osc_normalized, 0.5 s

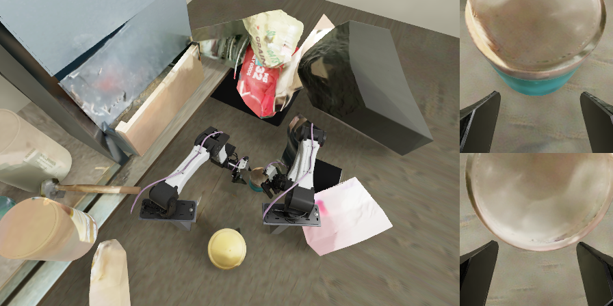R 224 -203 76, 42 55 -72, 78 -62 -2, 83. L 283 -87 57, -28 -88 -39, -96 29 1, 83. Camera -189 -18 1234, 46 3 -89, 4 -100 -1

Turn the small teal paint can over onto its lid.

[0.040, 0.069, -0.076, 0.105, -0.074, -0.003, -0.90, -0.031, -0.121, 0.007, -0.017, -0.009, -0.024, -0.90]
